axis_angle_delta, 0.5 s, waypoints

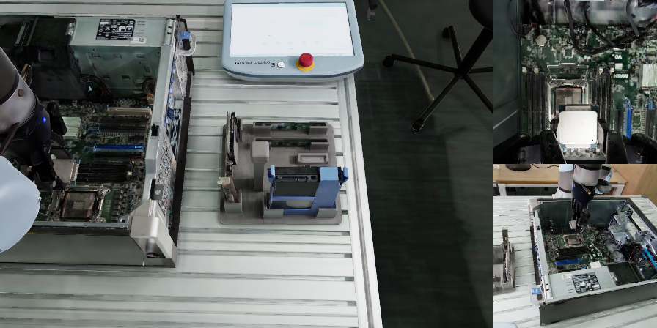R 350 -57 137, 0 0 -100, 100 0 0, 44. Camera 60 -361 734, 46 2 -89, 2 -100 -1

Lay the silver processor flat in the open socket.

position: -1.5 0.6 -8.4; rotation: 0.27 0.83 0.49 0.2; gripper: 0.4
